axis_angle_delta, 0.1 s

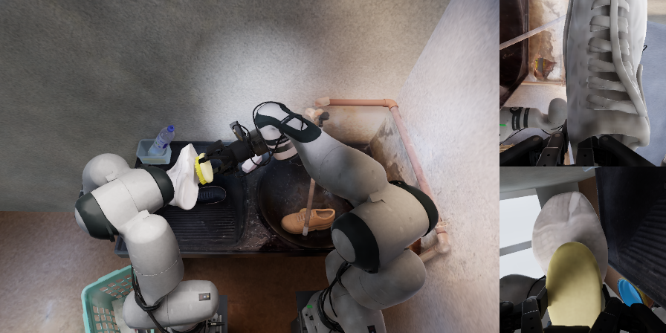R 419 169 261, -24 91 -34, -18 -39 -90, 65. L 348 253 215, -19 -95 24, 14 22 97, 14. Camera -132 36 1102, 55 -2 -84, -5 -100 -1

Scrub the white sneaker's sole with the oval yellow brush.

right position: -6.3 -0.2 1.0; rotation: 0.95 0.28 -0.13 3.7; gripper: 2.5
left position: 0.0 0.0 0.0; rotation: -0.69 0.72 -0.03 0.1; gripper: 0.0
